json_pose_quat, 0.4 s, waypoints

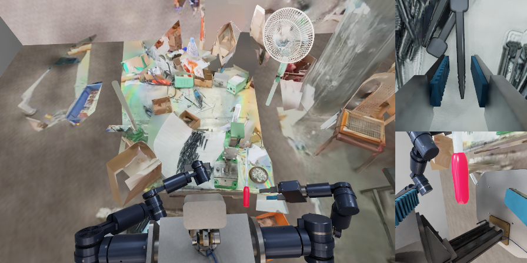R 213 -301 332, 13 84 -53, -9 -52 -85, 91. L 495 16 23, 34 1 -94, 3 -100 0, 23. Camera -84 15 1323, 56 -1 -83, -5 -100 -2
{"right": {"position": [0.213, -0.301, 0.332], "rotation": [0.484, -0.872, 0.070, -0.035], "gripper": 0.091}, "left": {"position": [0.495, 0.016, 0.023], "rotation": [0.003, -0.985, -0.017, -0.171], "gripper": 0.023}}

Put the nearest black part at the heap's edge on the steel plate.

{"right": {"gripper": 0.092}, "left": {"position": [0.500, 0.016, 0.021], "rotation": [0.003, -0.985, -0.016, -0.171], "gripper": 0.019}}
